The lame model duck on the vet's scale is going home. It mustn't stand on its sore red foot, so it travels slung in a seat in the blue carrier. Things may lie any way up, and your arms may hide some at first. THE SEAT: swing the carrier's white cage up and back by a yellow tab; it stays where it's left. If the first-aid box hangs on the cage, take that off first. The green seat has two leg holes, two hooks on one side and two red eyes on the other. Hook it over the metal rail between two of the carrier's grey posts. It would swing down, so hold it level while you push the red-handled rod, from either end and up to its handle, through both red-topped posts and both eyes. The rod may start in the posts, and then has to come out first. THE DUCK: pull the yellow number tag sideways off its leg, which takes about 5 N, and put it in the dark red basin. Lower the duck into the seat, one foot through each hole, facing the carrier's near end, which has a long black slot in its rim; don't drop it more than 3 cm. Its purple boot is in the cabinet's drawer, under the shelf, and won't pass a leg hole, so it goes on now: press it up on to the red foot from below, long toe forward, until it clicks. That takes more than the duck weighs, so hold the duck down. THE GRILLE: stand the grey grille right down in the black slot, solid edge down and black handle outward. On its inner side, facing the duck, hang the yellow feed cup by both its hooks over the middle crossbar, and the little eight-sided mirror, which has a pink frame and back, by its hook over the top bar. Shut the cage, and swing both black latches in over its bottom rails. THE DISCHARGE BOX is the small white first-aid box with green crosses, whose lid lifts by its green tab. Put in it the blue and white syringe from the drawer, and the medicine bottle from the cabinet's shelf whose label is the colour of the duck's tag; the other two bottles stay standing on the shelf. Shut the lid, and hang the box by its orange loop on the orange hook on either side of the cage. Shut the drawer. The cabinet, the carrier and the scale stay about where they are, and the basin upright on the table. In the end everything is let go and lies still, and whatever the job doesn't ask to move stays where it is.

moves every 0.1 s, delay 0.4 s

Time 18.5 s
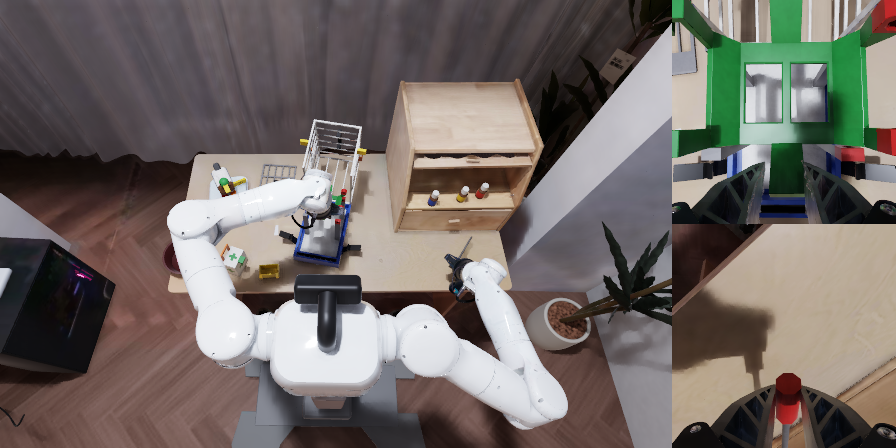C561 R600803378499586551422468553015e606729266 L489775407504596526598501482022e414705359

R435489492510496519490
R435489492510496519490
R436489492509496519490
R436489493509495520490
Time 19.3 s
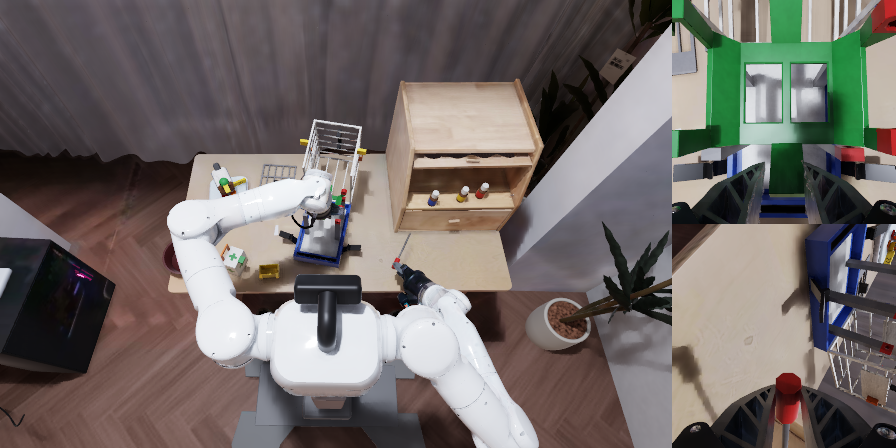C561 R547793373453552572450418527015e591738251 L489775407504596526598501482022e414705359

R437488494507493520490
R437487494507493520490
R436489494507492519490
R462493497504495511490
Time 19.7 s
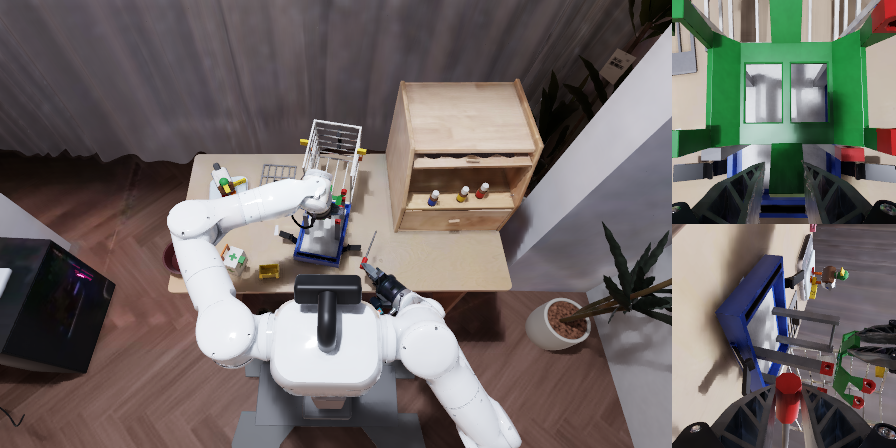C561 R520788371436527572473404512015e585746253 L489775407504596526598501482022e414705359

R488498500501499503490
hold
hold
hold
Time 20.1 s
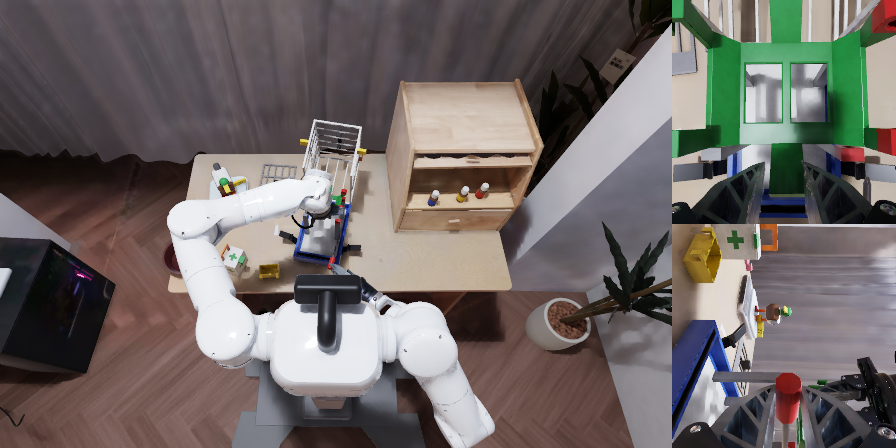C561 R496783369425502566498400500015e577756257 L489775407504596526598501482022e414705359

hold
R501500502500499500490 L499509499
R502500504501498500490 L498519498499501499490
R503500505 L496525497
R503500505500498500490 L496525498e500503500
R502500504500497500490 L497521499e502500501
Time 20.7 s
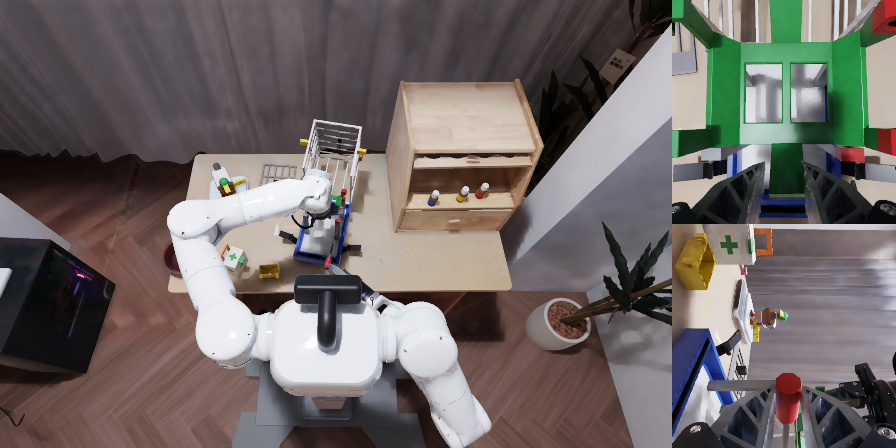C561 R494783369424500565500400500015e576758258 L489775408504596527598501482022e414706359

R503500505501497499490 L497517500
R503500503 L499513500
R502500502 L499512499
L499511499
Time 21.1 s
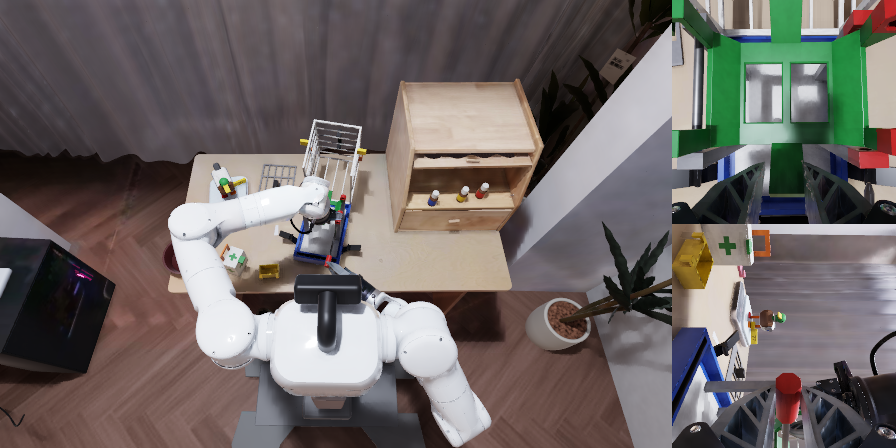C561 R495782370423499563500400499015e577759261 L488784407506597525598499481022e413708359

L499511499
L500507499
L500503499
hold
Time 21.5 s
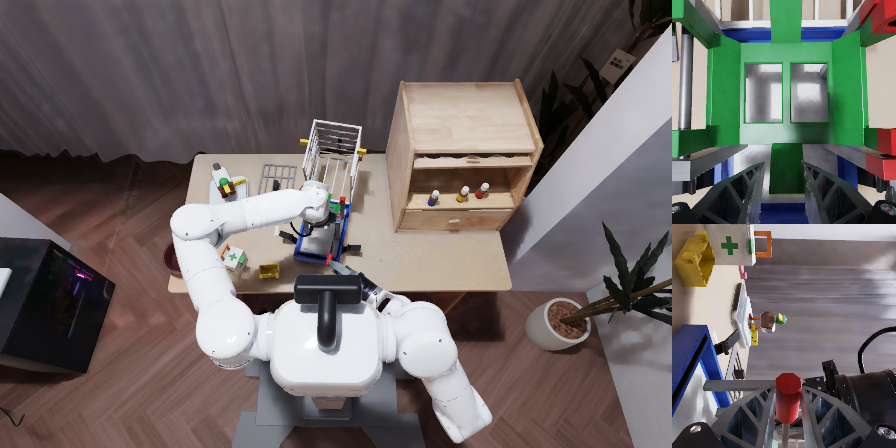C561 R496783371421499562499400498015e578759262 L488788407505596526598500481022e414709359

hold
hold
hold
hold
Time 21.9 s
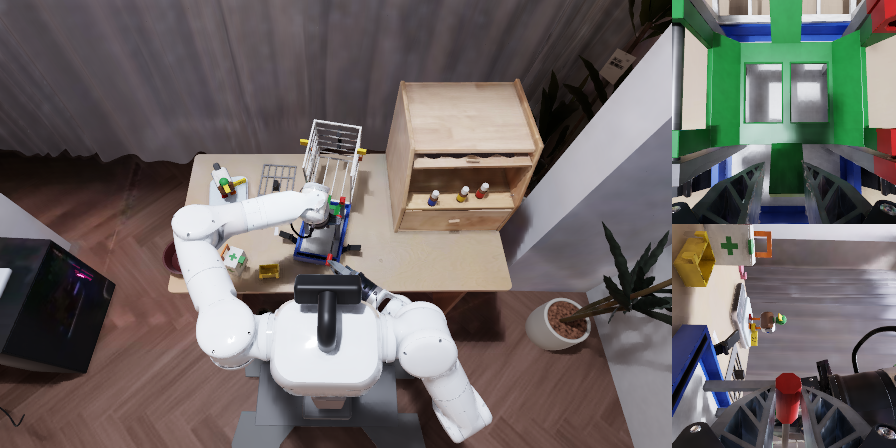C561 R496783371421499562500400498015e578759262 L488790407505597525598500481022e414710359

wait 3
L500502500
L499503500
R500500503 L499502500
R501500505
R501500506
R501500506
R501500507
R500500506
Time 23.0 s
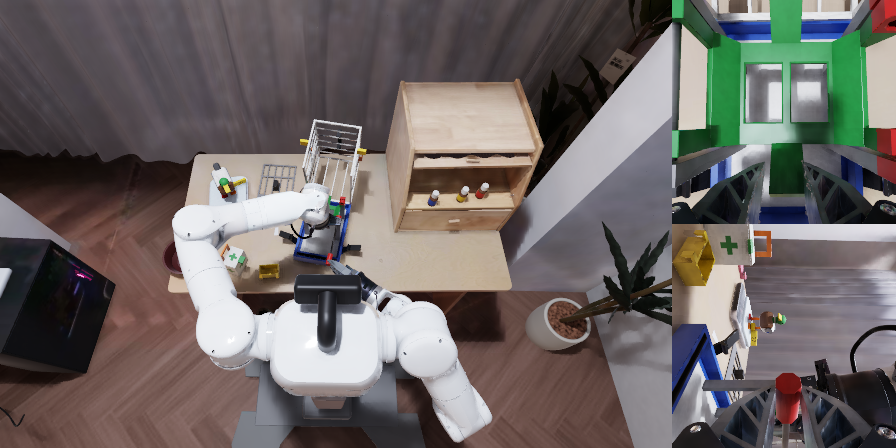C561 R496782372421499561500400498015e578759263 L487791407505597525598500481022e414711359

R500500506
R501500507
R501500506
R501500506
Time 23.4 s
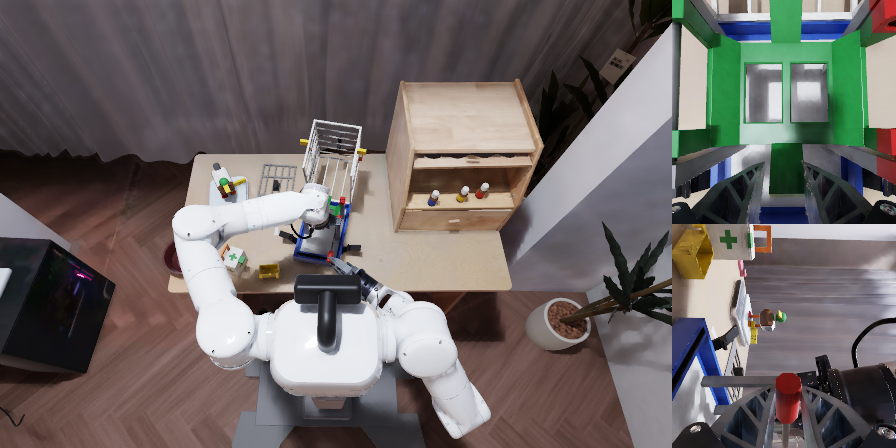C561 R497782375421499561499400498015e578760265 L488791407505597526598500481022e414711359

R500500507
R500500507
R501500506
R501500507
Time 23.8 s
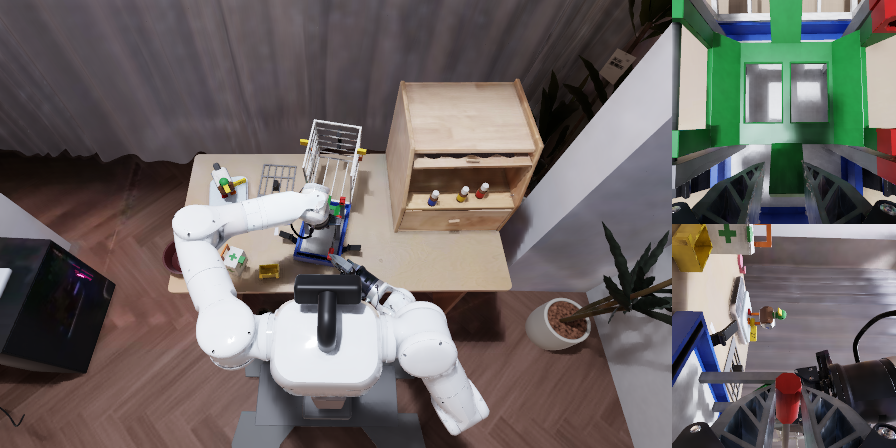C561 R497782377421499561499400498015e577761266 L488791407505597526598500481022e414711359

R501500506
R500500506
R500500507
R500500506
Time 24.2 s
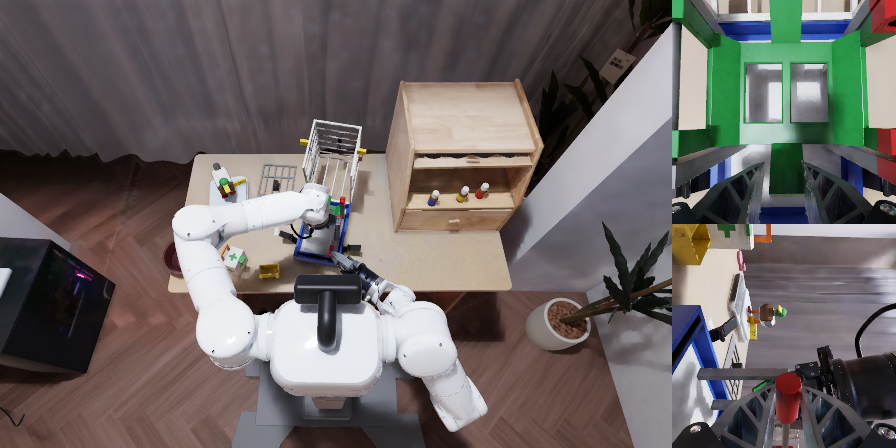C561 R497782379421499561499400498015e577762268 L488791407505597526598500481022e414711359

R501500506
R501500507
R501500507
R500500506
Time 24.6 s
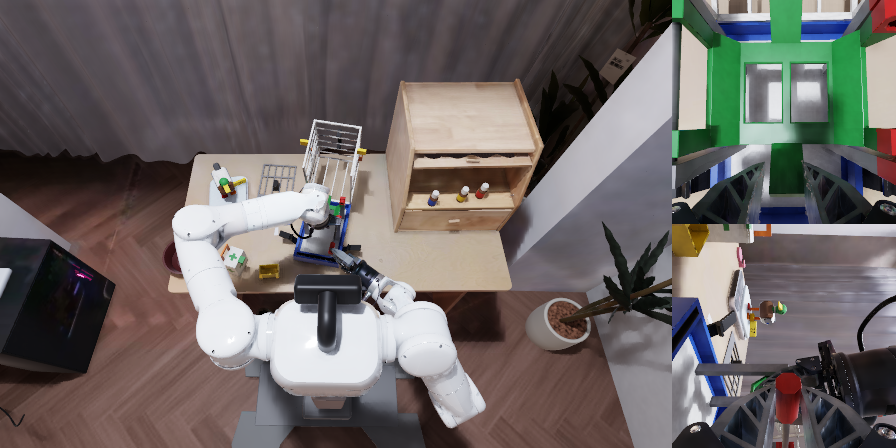C561 R498782382421499561499400498015e577763270 L488791407505597526598500481022e414711359

R500500507
R500500506
R500500506
R501500507
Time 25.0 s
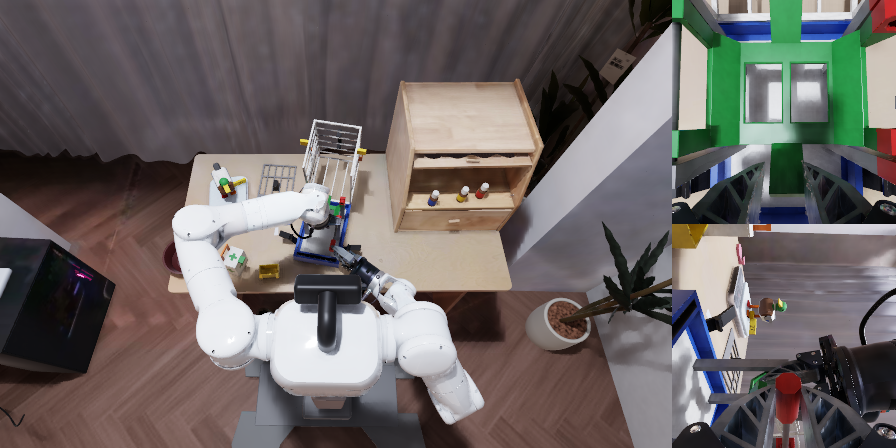C561 R498782384421499561499400498015e576764272 L488791407505597526598500481022e414711359

R501500506
R500500506
R500500507
R500500506
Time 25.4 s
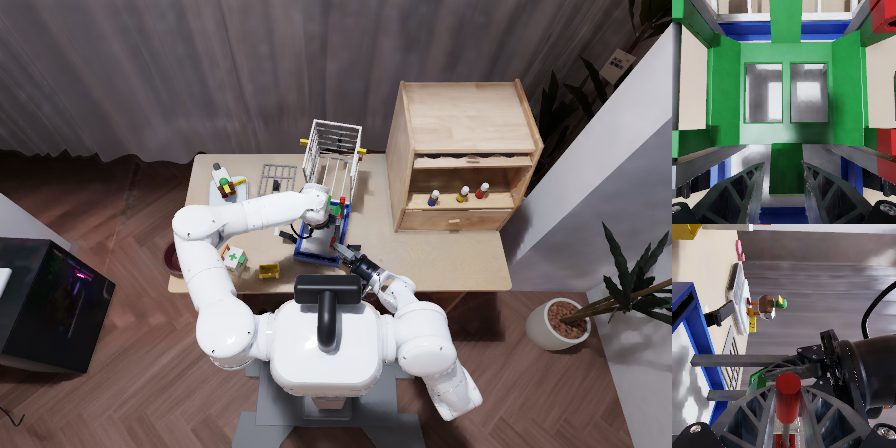C561 R499782387421499561499400498015e576765274 L488791407505597526598500481022e414711359

R500500506 Le500495501
R500500507 Le500495501
R500500506
R500500506
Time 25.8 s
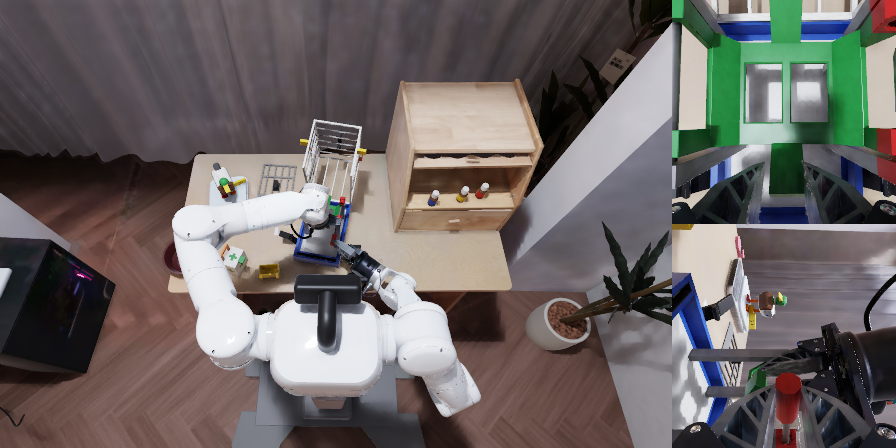C561 R499782389421499561499400498015e576766276 L488791407505597526598500481022e414711359

R500500507
R500500506
R500500506
R501500507
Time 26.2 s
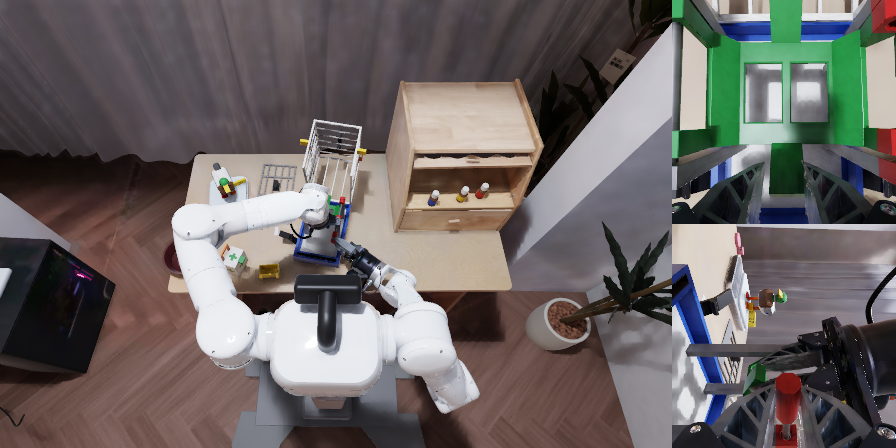C561 R500782392421499561499400498015e575767278 L487791407505597526598500481022e414710359

R501501507
R500501506
R500500507
R500500506
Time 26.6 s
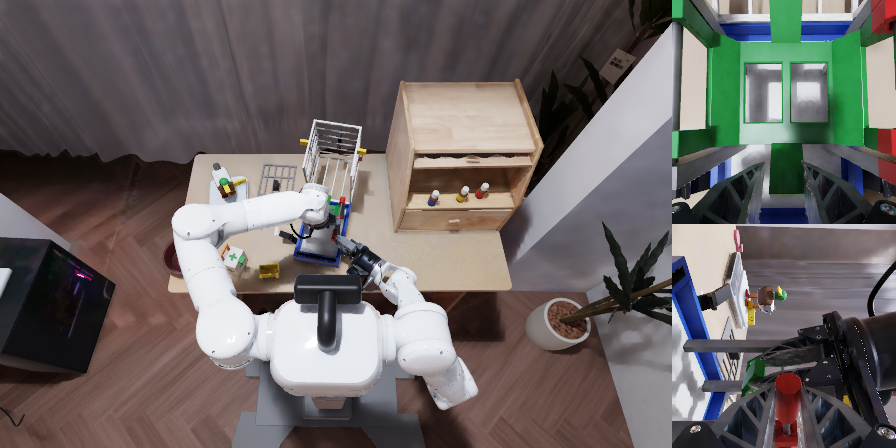C561 R500782394421499561500400498015e575767280 L487791407505596526598500481022e414710359

R500501506
R500501507
R500501506
R500501506
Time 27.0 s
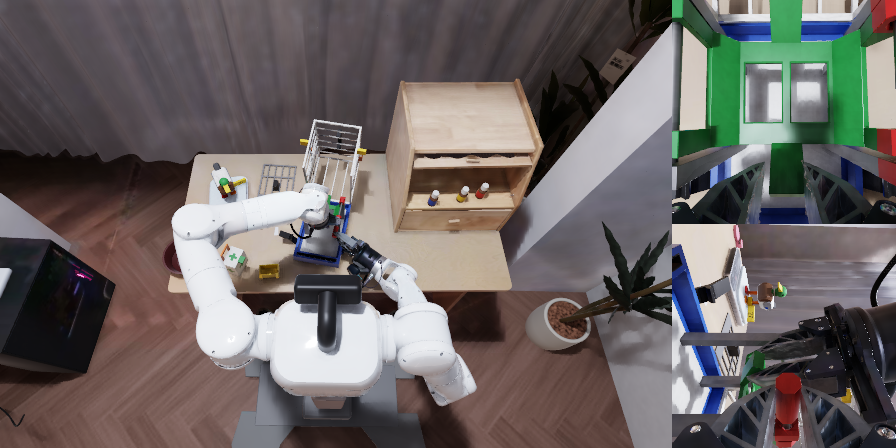C561 R501782397421499561499400498015e575768282 L487791407505596526598500481022e414710359

R500501507
R500501506
R499501503
R499501502
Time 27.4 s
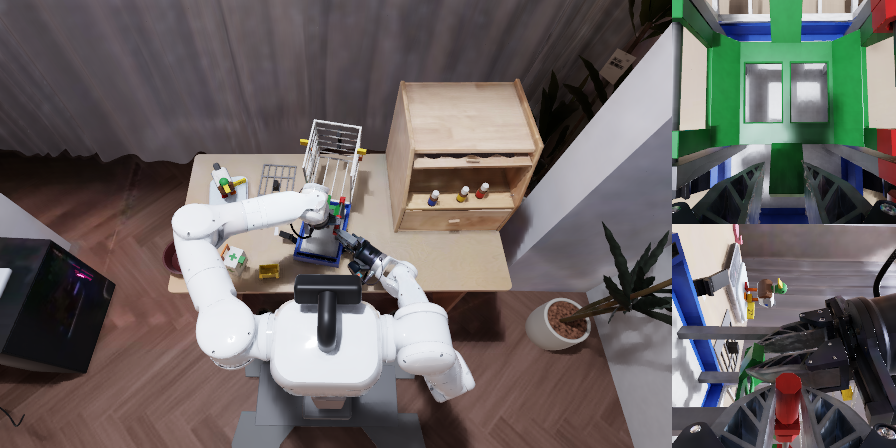C561 R501782399421499562499400498015e575768284 L487791407505596526598500481022e414710359

hold
hold
hold
hold
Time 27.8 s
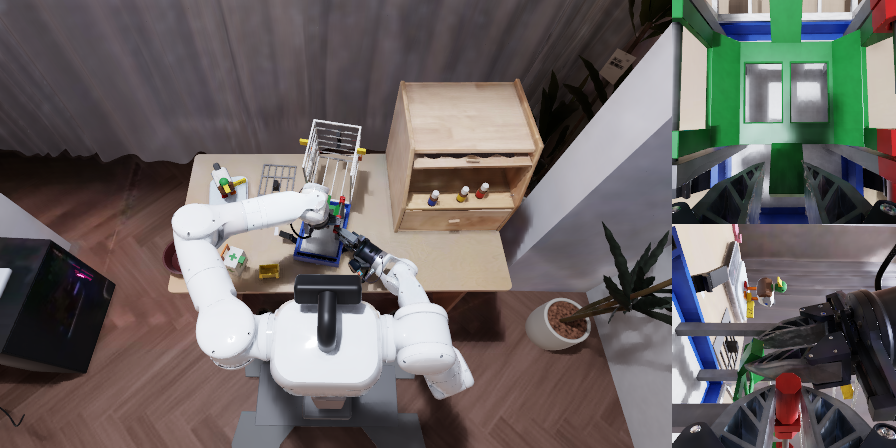C561 R501782401421499561500400498015e574769286 L487791407505596526598500481022e414710359

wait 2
R499501501499501500514 L501500499500500500514
R499501501499501500513 L501500499500500500512
R499501501500500500510 L501500499500500500509
L502498501
L501498501
L501498501
R519501490500501500500 L500480496
R538502480500502500500 L498462491
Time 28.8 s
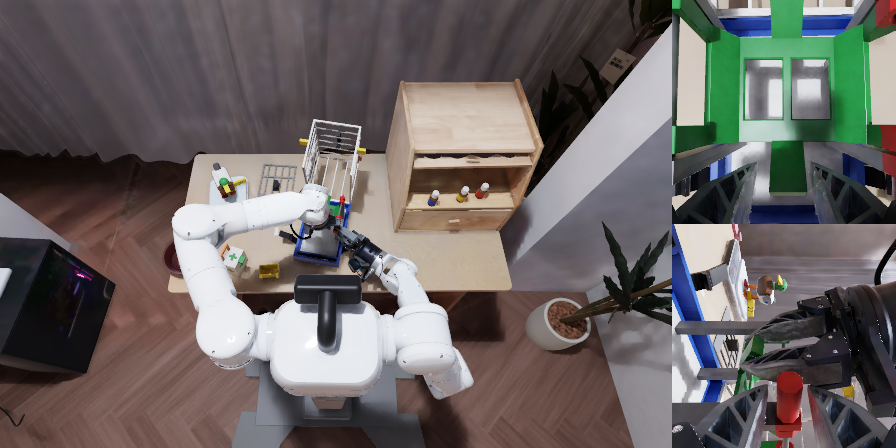C561 R501782401421499562500400499027e574768285 L487792407505597525598500481032e414709359

R557507489500507498500 L485465490502499499500
R564509502501510497500 L470478488502498499500
R568510508502512496500 L478491492
R569512509501512496500 L495497498
R568512508500512497500
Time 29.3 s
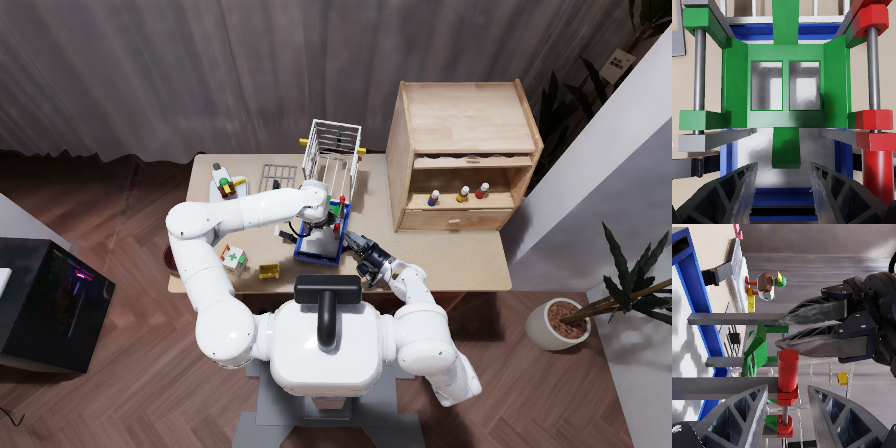C561 R511783397423499564500400498027e579766281 L486783404505597525598500482032e412706358

R569511509501513497500
R569510509501512496500 Le501491501
R569510509500512496500e513491502 Le502490501
R570510509500512497500
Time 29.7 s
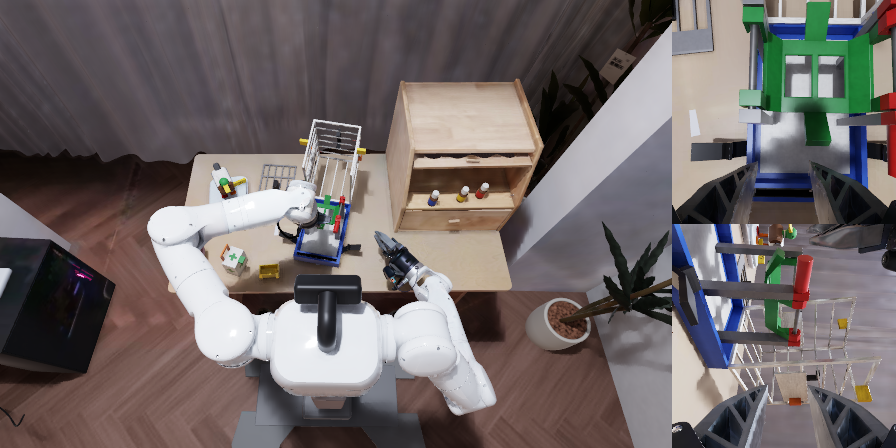C561 R539786399434500576495400497027e584761276 L479779402505596527599500484032e405703354

R568511508500512496500
R569509509501513496500
R569507509501512496500
R569508509501512496500
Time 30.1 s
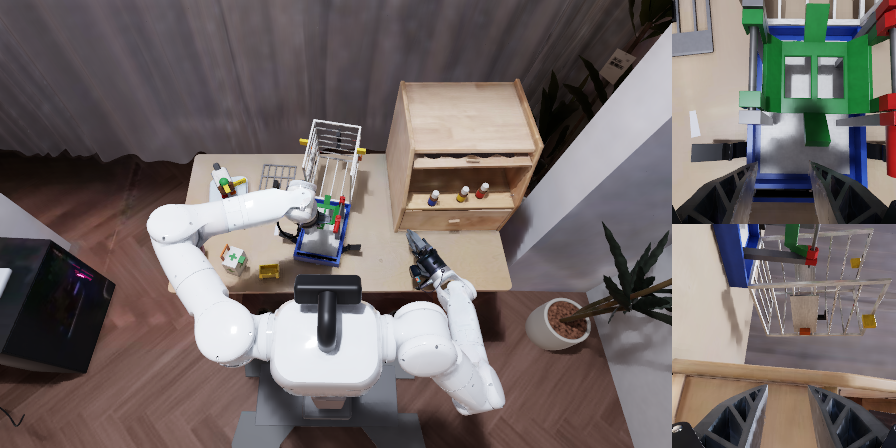C561 R566790403449502586491400497027e588758275 L479779402505596527599500483032e405701354

R570508510501512496500
R542505506500507498500
R514499502
R501498501
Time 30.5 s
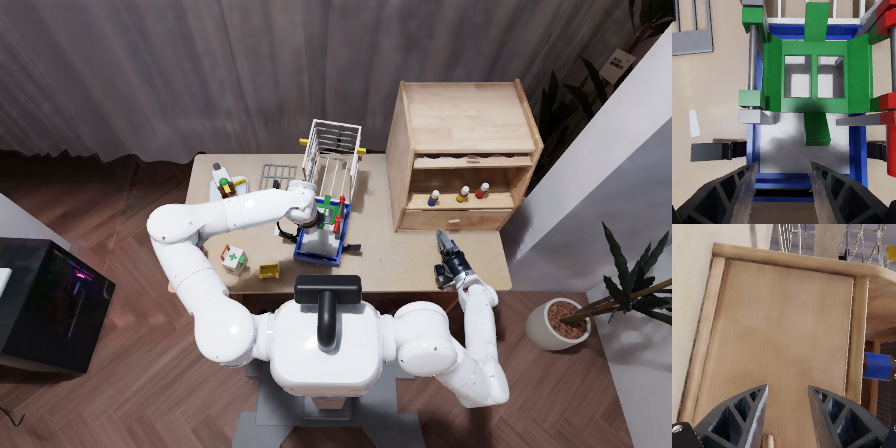C561 R594795405465504593485401498027e591757279 L479779402505596527599499483032e405701354

hold
hold
R499498511 L476498490500496500540
R498497521501500499500 L451497480501493499540
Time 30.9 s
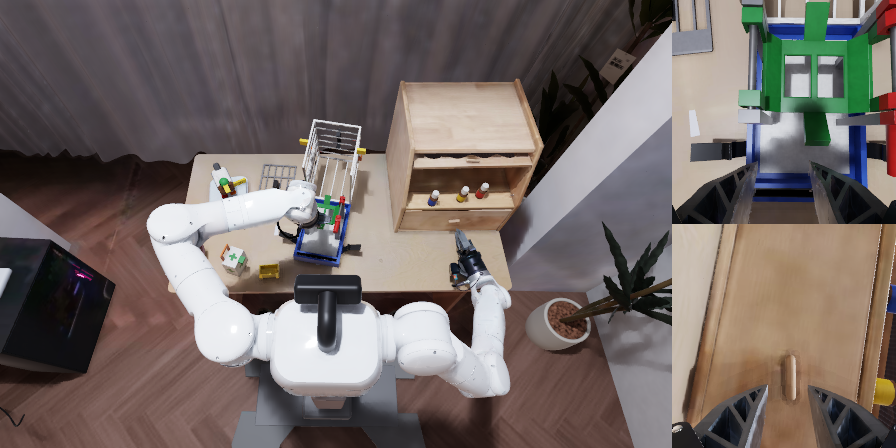C561 R608797407473504596483402500027e592757284 L479779402505596527599499483032e404701353

R496497522 L443485475502490500538
R496500519 L451474471502490500520
R496501513 L452466481504488501508
R497501508 L448465492506486501500
R499502504 L448474513507486501500
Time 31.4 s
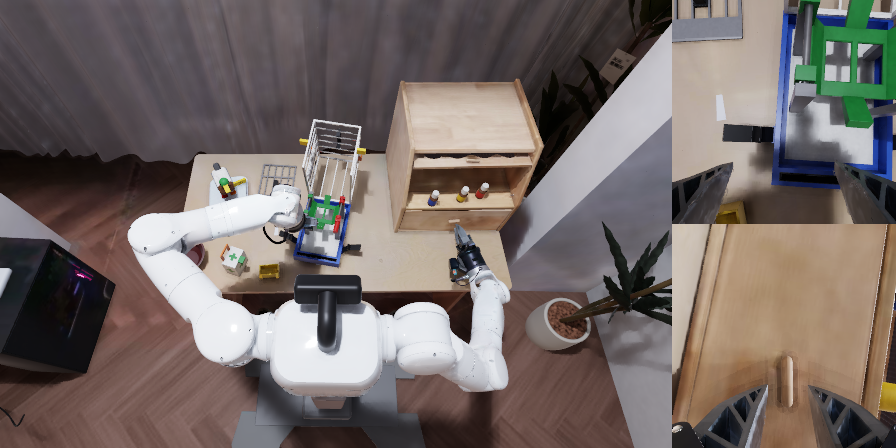C561 R608796411472504596482402499027e592757287 L469778398504596528599499489066e396701347

R500501501 L448484528506485502500
L450497541505486502500
L454505548505488502500
L458515548504489501500
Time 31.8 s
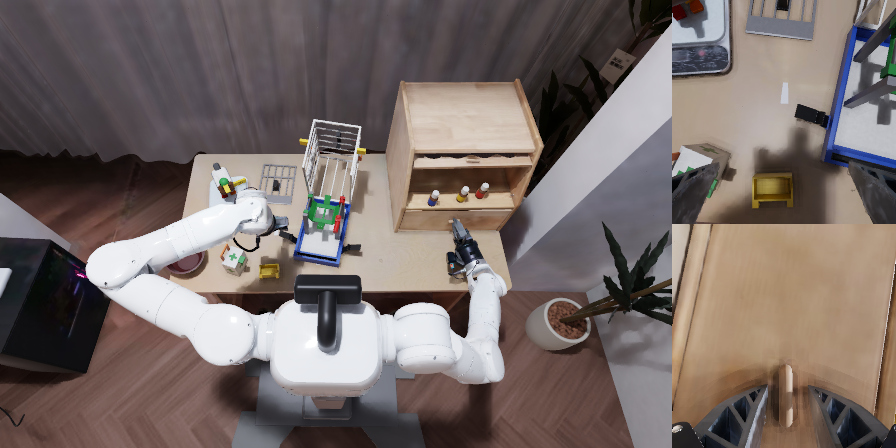C561 R606796417472504596482402499027e592758292 L445765391497594533600500509085e382698327

L460519549503491501500
L461522549502492502500
L463522550503491502500
L464524549503492501500
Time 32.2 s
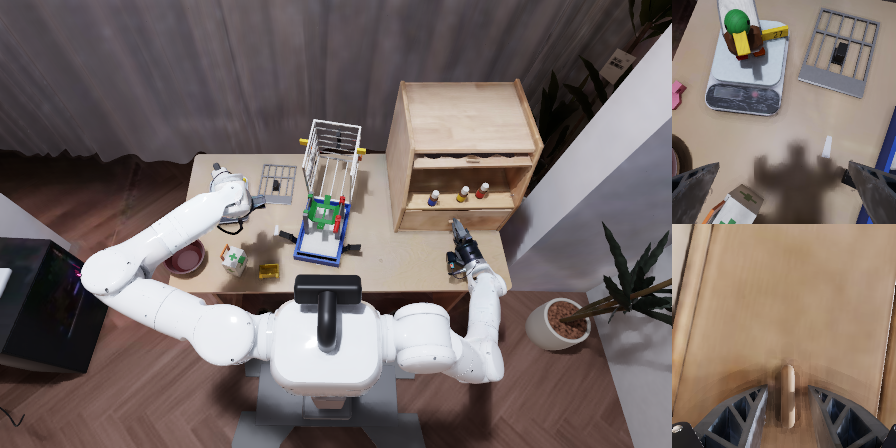C561 R606796417472504596482402499027e592758292 L428763406489591539597501526085e380698324

L464526550502493501500e519519528
L464527550502493502500e525522531
L466528549503492500500
L477516527501495501500
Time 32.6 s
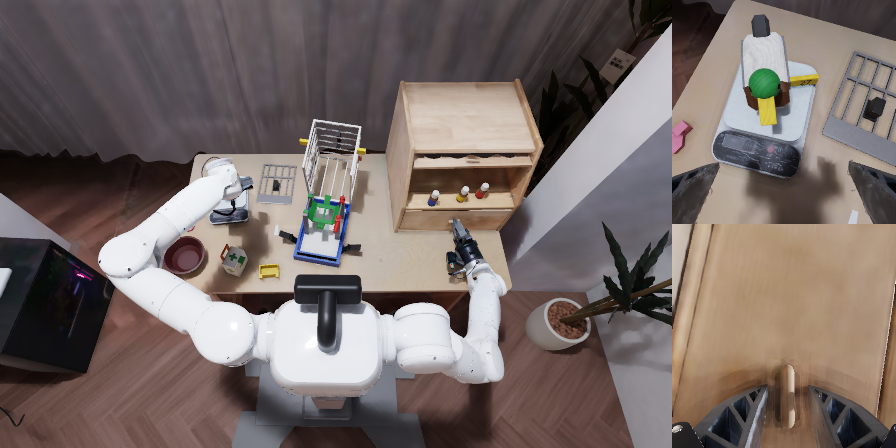C561 R606796417473504596482402499027e591759292 L412772431483589543593500537085e386701335

L488505506500497501500
L496500500
L498500500
hold
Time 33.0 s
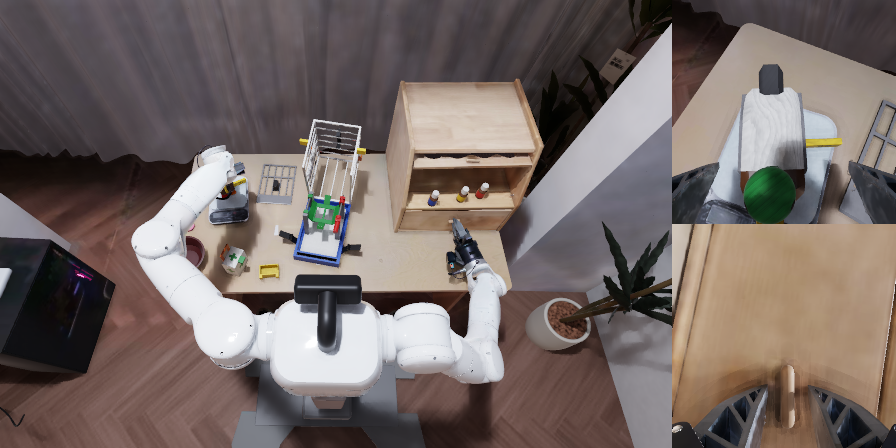C561 R606796417473504596482402499027e591759292 L401782451478587545590499545085e396708346

L498501499
hold
hold
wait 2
R500500500500499500473 L497508503
